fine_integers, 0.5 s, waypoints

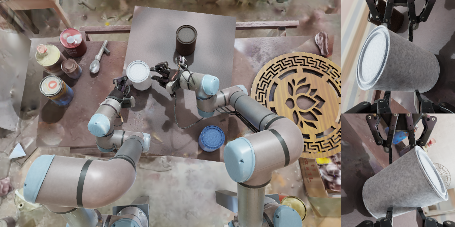R 666 167 129, 43 75 -50, 61 17 78, 40. L 630 290 123, 78 -29 -56, -61 -18 -77, 40. Camera 214 160 1171, 24 -6 -97, -7 -100 4
66603,16738,12865,12658,23803,15568,3979,62993,29000,12256,-17817,17205,-12111,4025

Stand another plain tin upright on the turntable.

66417,16951,10665,12156,23641,15927,3955,62766,28614,10456,-17318,17075,-12377,4017
